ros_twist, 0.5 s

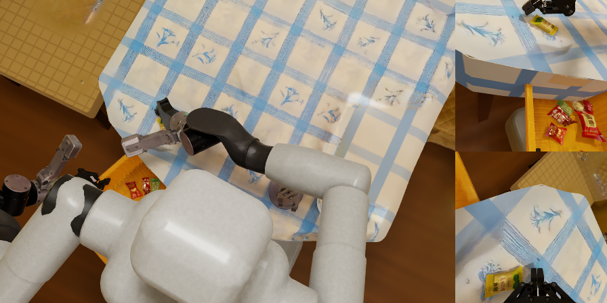R 278 281 22, 15 60 -78, 58 59 56, 1. L 66 339 -55, 50 -48 -72, -35 -87 33, 4. Camera 46 -26 1400, 16 8 -98, 45 -89 0

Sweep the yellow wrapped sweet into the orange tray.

right_twist: {linear: {x: 0.000, y: 0.001, z: -0.022}, angular: {x: 0.00, y: 0.00, z: 0.00}}
right_gripper: {position: 0.002}
left_twist: {linear: {x: 0.000, y: 0.000, z: 0.000}, angular: {x: 0.00, y: 0.00, z: 0.00}}
left_gripper: {position: 0.000}
